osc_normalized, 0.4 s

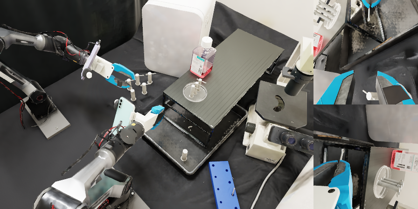R 309 -170 130, 84 26 -47, 48 4 88, 2. L 319 23 149, 46 -76 -46, -67 4 -74, 30. Camera -108 -562 904, 44 44 -79, 71 -71 0

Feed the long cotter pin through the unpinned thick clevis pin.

[0.034, 0.315, 0.037, 0.224, 0.104, 0.203, 1.00, 0.000, 0.000, 0.000, 0.000, 0.000, 0.000, 0.56]
